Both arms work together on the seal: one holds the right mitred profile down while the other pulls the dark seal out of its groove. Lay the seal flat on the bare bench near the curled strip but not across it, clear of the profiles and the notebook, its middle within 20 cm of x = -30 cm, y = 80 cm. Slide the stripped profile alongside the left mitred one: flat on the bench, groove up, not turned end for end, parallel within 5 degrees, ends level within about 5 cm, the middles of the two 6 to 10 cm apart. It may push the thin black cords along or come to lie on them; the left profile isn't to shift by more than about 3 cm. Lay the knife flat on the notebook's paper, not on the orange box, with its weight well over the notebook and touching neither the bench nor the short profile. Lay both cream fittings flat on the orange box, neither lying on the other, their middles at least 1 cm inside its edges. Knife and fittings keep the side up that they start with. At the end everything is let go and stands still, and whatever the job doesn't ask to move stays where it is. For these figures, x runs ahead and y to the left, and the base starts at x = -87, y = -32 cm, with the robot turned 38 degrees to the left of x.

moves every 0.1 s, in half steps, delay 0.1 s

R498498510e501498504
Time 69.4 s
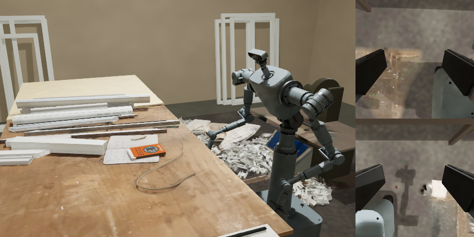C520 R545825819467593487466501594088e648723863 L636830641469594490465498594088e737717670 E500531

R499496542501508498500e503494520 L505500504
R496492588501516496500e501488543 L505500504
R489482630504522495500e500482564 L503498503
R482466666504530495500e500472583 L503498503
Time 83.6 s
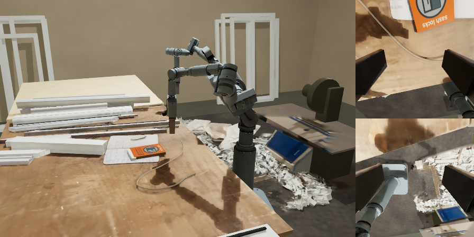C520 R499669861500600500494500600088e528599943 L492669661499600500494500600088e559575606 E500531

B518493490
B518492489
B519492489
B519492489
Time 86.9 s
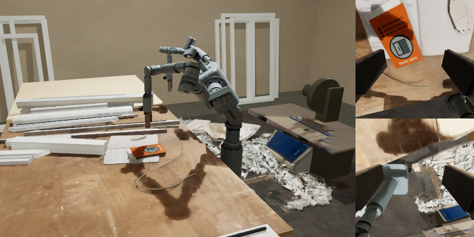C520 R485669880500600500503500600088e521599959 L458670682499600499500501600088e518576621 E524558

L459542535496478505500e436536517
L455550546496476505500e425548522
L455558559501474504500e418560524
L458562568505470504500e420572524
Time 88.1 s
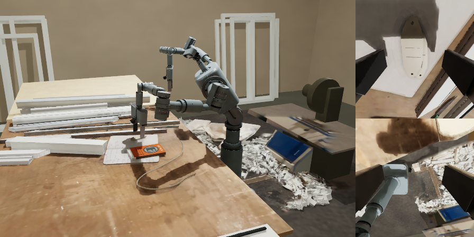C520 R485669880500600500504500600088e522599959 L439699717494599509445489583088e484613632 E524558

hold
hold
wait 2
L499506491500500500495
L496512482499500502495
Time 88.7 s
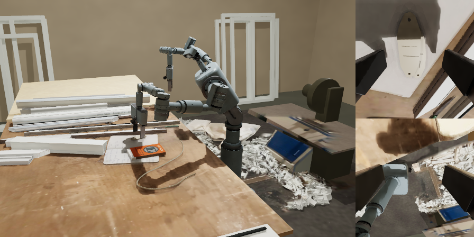C520 R485669880500600500504500600088e522599959 L439700718494599509444489582086e483615633 E524558

L498516487500500500491
L501516496500502500491
L500518500500500500491
L500520500500500500491
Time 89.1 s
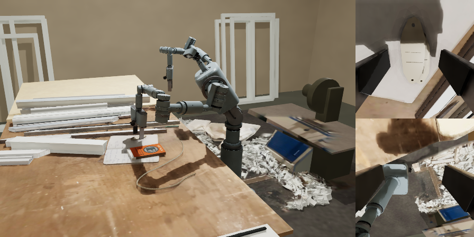C520 R485669880500600500504500600088e522599959 L438702716493599509444489582075e484617632 E524558

L500516500500500500491
L502510501500500500491
L502504501500500500491
L501500498500500500491
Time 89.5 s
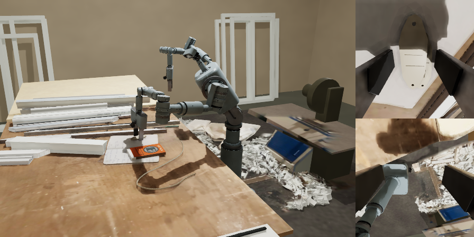C520 R485669880500600500504500600088e522599959 L438705716493599509444489582061e483618632 E524558

L500500500500500500491
L500500500500500500491
L500500500500500500491
L500500500500500500491
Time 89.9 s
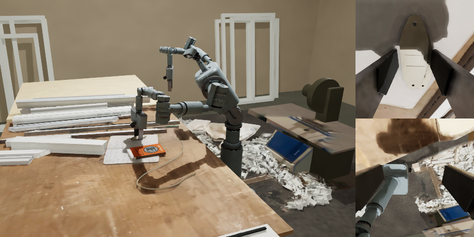C520 R485669880500600500504500600088e522599959 L438705715493599509444489582048e483618631 E524558

L500500500500500500491
L500500500500500500491
L500500500500500500491
L500500500500500500491
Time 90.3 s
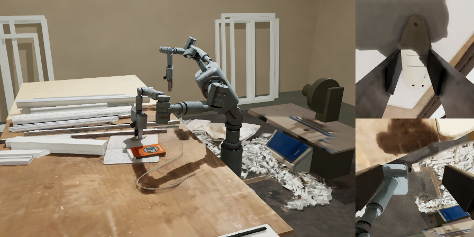C520 R485669880500600500504500600088e522599959 L438705715493599509444489582037e483618631 E524558

L500500500500500500495
L500500500500500500495
L500482500500500500495
L500466500500500500505
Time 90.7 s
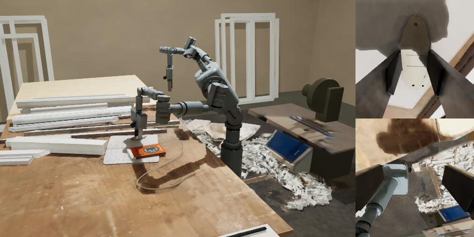C520 R485669880500600500504500600088e522599959 L438705715493599509444489582036e484618631 E524558

L503454492e509492490
L506448481e516492482
L511452466
L518456453
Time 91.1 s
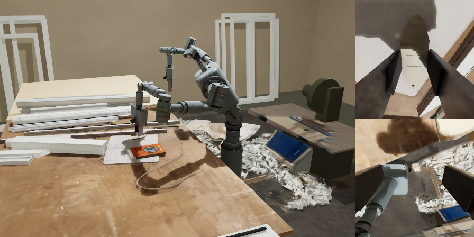C520 R485669880500600500504500600088e522599959 L440696713493599509444489582036e486616629 E524558

L510476470
L501492492
hold
hold
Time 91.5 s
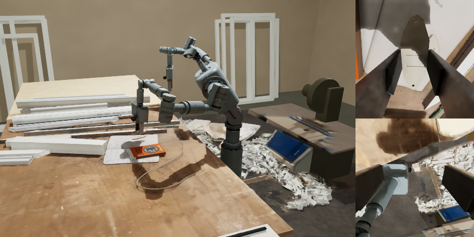C520 R485669880500600500503500600088e522599959 L441692707493599509444489582036e491615624 E524558

hold
L503502486500502500500e507504492
L508506450498508499500e527512469
L517512404494512498500e554522444
L530518369492514498500e578530429
L546522353492516498500e597534422
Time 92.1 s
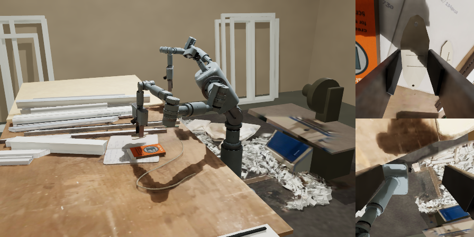C520 R485669881500600500504500600088e522599959 L444693694494600507451491587036e498618617 E524558

L558522355491516495500e606536427
L561522373494516494500e599534442
L553518402496512494500e584528456
L536512440497506497500e554516476
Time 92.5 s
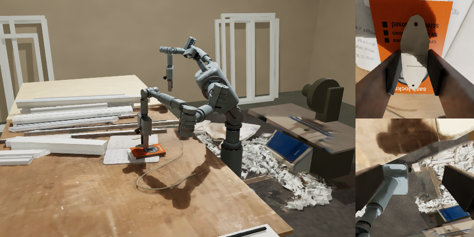C520 R485669881500600500504500600088e522599959 L455698666498600501463498593036e516624604 E524558

L516504478e522506490
L504500495
hold
hold
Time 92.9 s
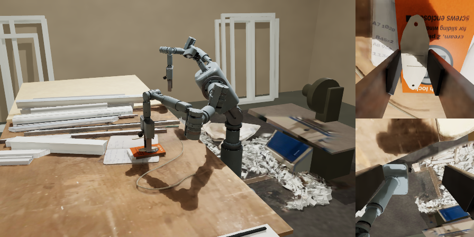C520 R485669880500600500503500600088e521599959 L459699660499600500464500593036e523626601 E524558

hold
L500506500
L500512500
L500516500
L500516500
L500512500
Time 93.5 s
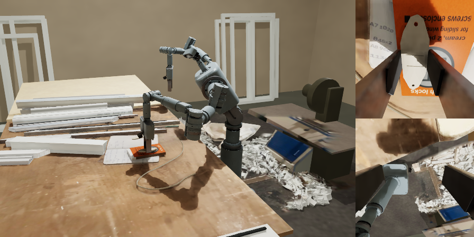C520 R485669880500600500503500600088e521599959 L458701660499600500464500593036e523627601 E524558

L500508500
L500504500500500500514
L502502501500500500511e503512499
Le503510499
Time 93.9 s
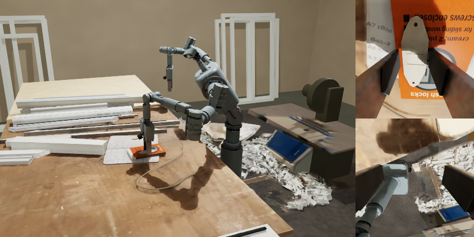C520 R485669880500600500503500600088e521599959 L458702660499600500464500593046e523627601 E524558

hold
hold
hold
hold
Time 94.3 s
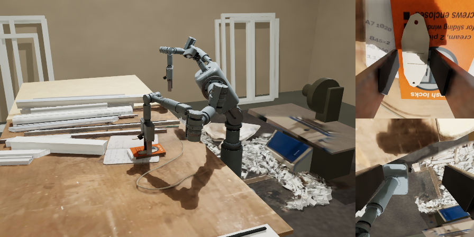C520 R485669880500600500503500600088e521599959 L459703660499600500464500593048e523628601 E524558

L500488500
L500474500
L496464507
L493460515
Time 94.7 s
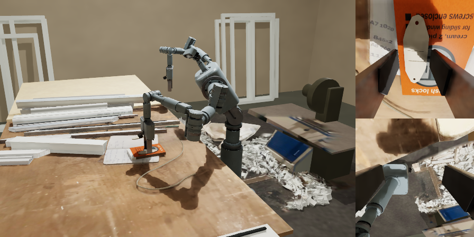C520 R485669880500600500503500600088e521599959 L459699660499600500464500593048e522628601 E524558

L489464528
L486468535
L491482522
L496494507e493508502
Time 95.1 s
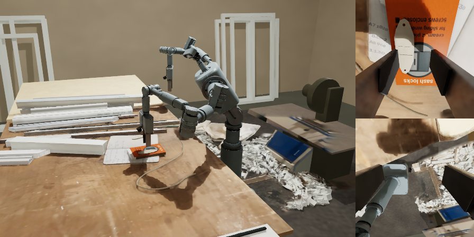C520 R485669880500600500503500600088e521599959 L457693666499600500464500593048e518625603 E524558

Le498512499
hold
hold
hold
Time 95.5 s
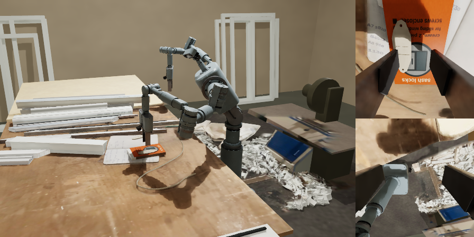C520 R485669880500600500504500600088e522599959 L457692666499600500464499593048e515625604 E524558

L491502514502498501500e487498506
L472506552503494499500e453488527
L451510598501490498500e410476555
L438514635500488500500e381466585
L440520661500486500500e374462608
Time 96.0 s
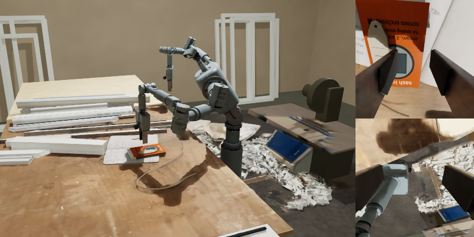C520 R485669880500600500503500600088e521599959 L449694680499600501458499591048e504622612 E524558

L451524667498484499500e379462622
L465526657498486499500e398466624
L479524628498490499500e425474606
L491514579497494501500e456484570
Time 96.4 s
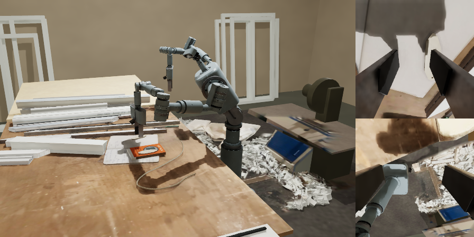C520 R485669880500600500504500600088e522599959 L440699713500600501447499585048e482615634 E524558

L498506531e484494529
L500502506
hold
hold
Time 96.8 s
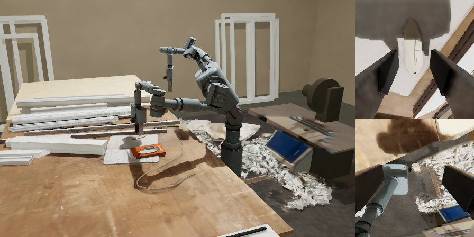C520 R485669881500600500504500600088e522599959 L439700721499600501446499584048e477613642 E524558

hold
L499510497501500498495
L496522494501500498495
L497518495
L501518498
L500524500
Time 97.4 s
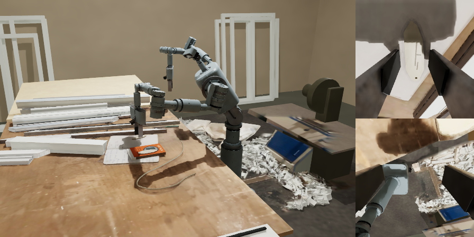C520 R485669881500600500504500600088e522599959 L438703720500600501446499584043e477615642 E524558

L500520500
L502510501
L500504500500500500495
L500502500500500500495
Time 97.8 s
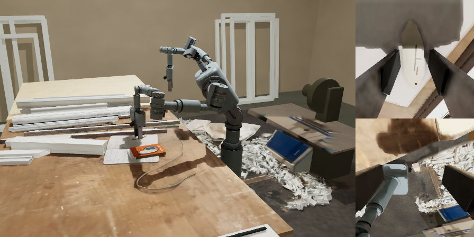C520 R485669881500600500504500600088e522599959 L438706720500600501446499584042e476616642 E524558

L500500500500500500491
L500500500500500500491
L500500500500500500491
L500500500500500500491
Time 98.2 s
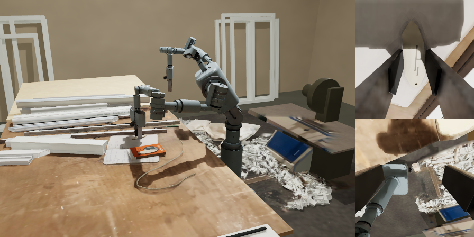C520 R485669881500600500504500600088e522599959 L438706720500600501446499584032e476616642 E524558

L500500500500500500491
L501500498500500500495
L501500498500500500495
L500482500500500500495
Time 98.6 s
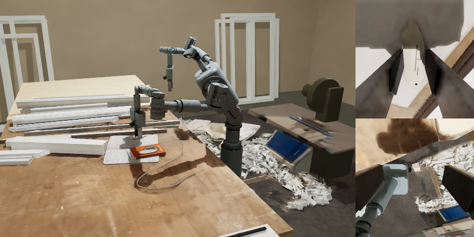C520 R485669881500600500504500600088e522599959 L438706720500600501446499584032e477616642 E524558

L500466500500500500505
L503454490
L506448481
L511452466
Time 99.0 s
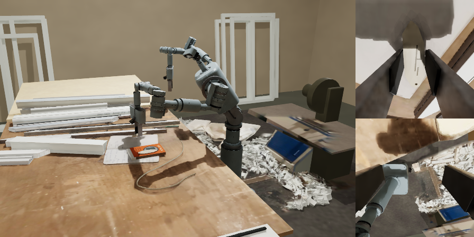C520 R485669881500600500504500600088e522599959 L439700718500600500446500584032e478613640 E524558

L516456452
L511476468
L501492490
hold
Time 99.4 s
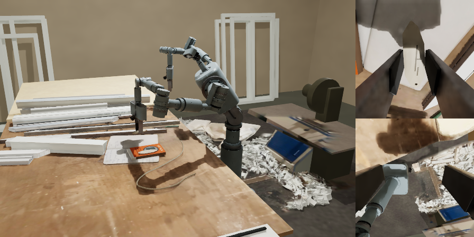C520 R485669881500600500504500600088e522599959 L441692711500600500445500584032e483611634 E524558

hold
hold
L503502484500502500500e509506484
L512508439502510501500e536518449
L524516388502518501500e569534411
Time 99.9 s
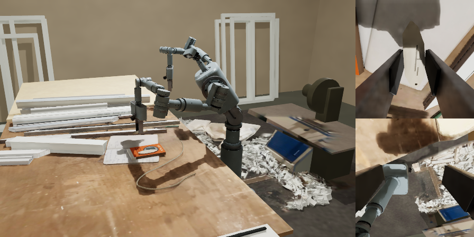C520 R485669881500600500504500600088e522599959 L441693709500600501448499585032e485612631 E524558

L540522359500520500500e595544394
L550524359500518500500e607546398
L552522380500516500500e603540418
L537514424500510500500e571526450
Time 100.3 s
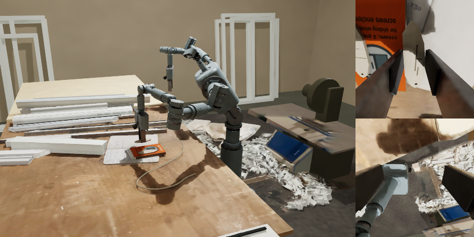C520 R485669881500600500504500600088e522599959 L450697682499600501461499592032e502620613 E524558

L516506470e530510480
L503500492
hold
hold
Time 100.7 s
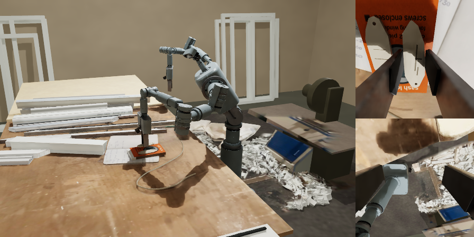C520 R485669880500600500503500600088e521599959 L453698674500600500464499593032e510623607 E524558

hold
L499508502
L499516502
L502516501
L502516501
L500512500
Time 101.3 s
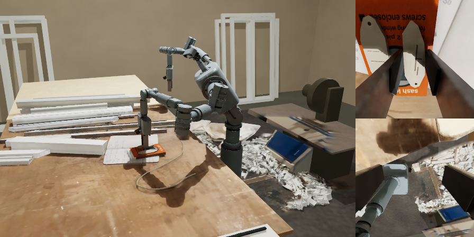C520 R485669880500600500503500600088e521599959 L453701674499600501464499593032e510623607 E524558

L500508500
L500504500500500500514e500514500
L500502500500500500511e500512500
hold
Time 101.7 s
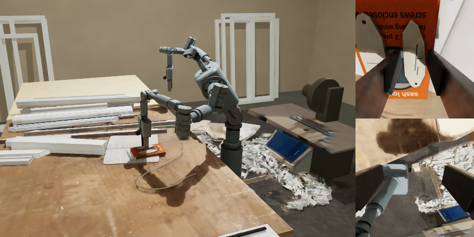C520 R485669880500600500503500600088e521599959 L453702675499600501464499593042e510625607 E524558

hold
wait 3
L500486500
L500474500
L501466509499500502495
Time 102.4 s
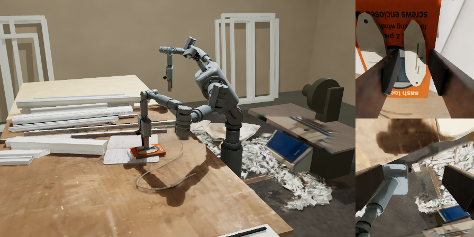C520 R485669880500600500503500600088e521599959 L454701674500600501464499593043e510625607 E524558

L503460516499500502495
L508462528
L511468535
L507482523e484504510
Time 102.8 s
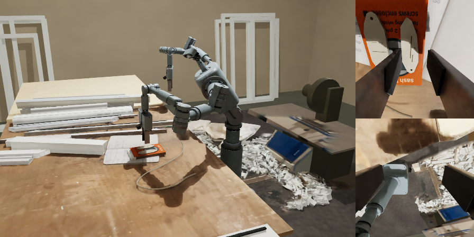C520 R485669880500600500503500600088e521599959 L455694678499600500463499593039e508622609 E524558

L502494507e492510504
hold
hold
hold
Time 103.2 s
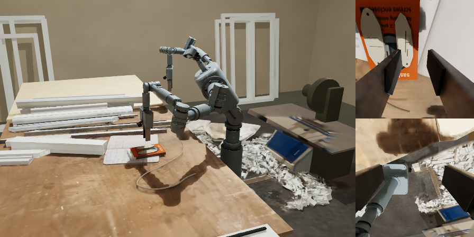C520 R485669880500600500503500600088e521599959 L456692681498600501464499593038e506622610 E524558

L496500511e491498508
L491498541500504500500e470490522
L487496582501508503500e443480544
L488494618503510503500e423470567
L495496648501512503500e406464593
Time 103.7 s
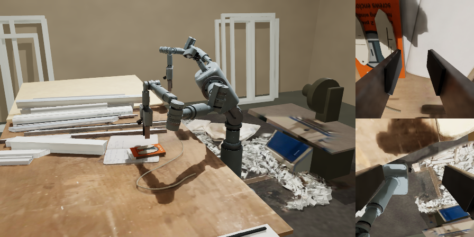C520 R485669880500600500503500600088e521599959 L454691692498600501467498594038e498619617 E524558

L509498669501514503500e398458618
L527502684502516501500e404456637
L550508685500518500500e413456654
L569516679498518499500e427458663
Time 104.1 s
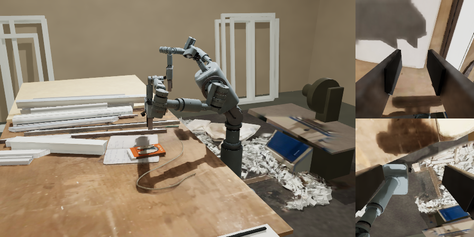C520 R485669880500600500503500600088e521599959 L457691729497600503475496597038e479611641 E524558

L584522665498516499500e444462667
L593526645496514499500e462468660
L596528618496512499500e479474647
L585528592496510499500e491482621
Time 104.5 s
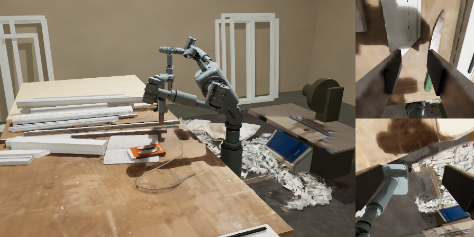C520 R485669880500600500504500600088e522599959 L475696762498600503485497599038e468604673 E524558

L568522562496508499500e497488592
L541514535498506499500e501494555
L515506513e501496522
hold
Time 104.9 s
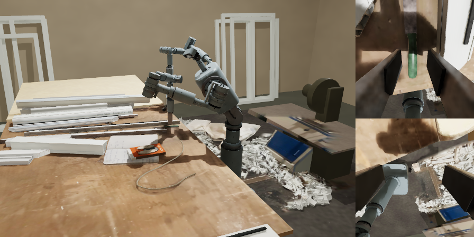C520 R485669881500600500504500600088e522599959 L487700774500600501490499599038e467602691 E524558

hold
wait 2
L499504496
L498508493499500497500
L497518495
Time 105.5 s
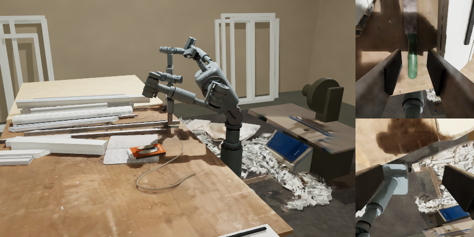C520 R485669881500600500504500600088e522599959 L487701773500600501490499599038e467602691 E524558

L499526497
L501530498
L501520498
L500514500
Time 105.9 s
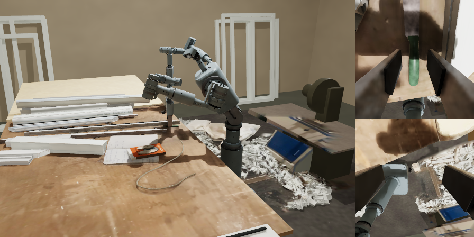C520 R485669881500600500504500600088e522599959 L487705773500600500490500599038e466604691 E524558

L500516500
L502514501e494522500
L500510500e494520500
L502504501500500500469
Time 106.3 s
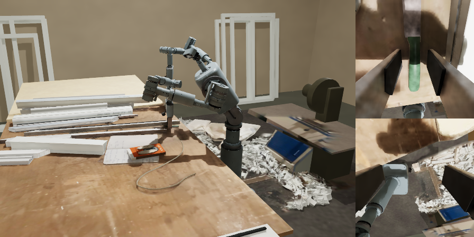C520 R485669881500600500504500600088e522599959 L487709773500600500490500599038e466607691 E524558

L500500500500500500469
L500500500500500500485
L500500500500500500489
L500500500500500500489
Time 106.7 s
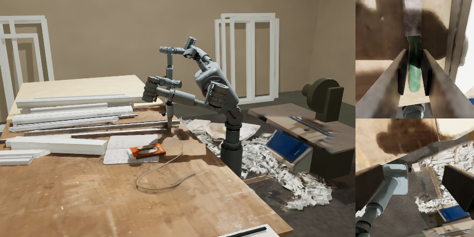C520 R485669881500600500504500600088e522599959 L487709773500600500489500599019e465607691 E524558

L500500500500500500489
L500482500
L500462500
L495448496
L492444491
L485446480
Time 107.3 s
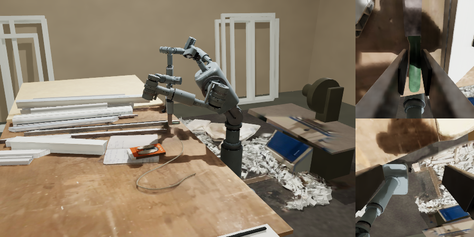C520 R485669881500600500504500600088e522599959 L487701772501600500490500599019e466604689 E524558

L482452473
L489474484
L495492496e498506493
Le496510499
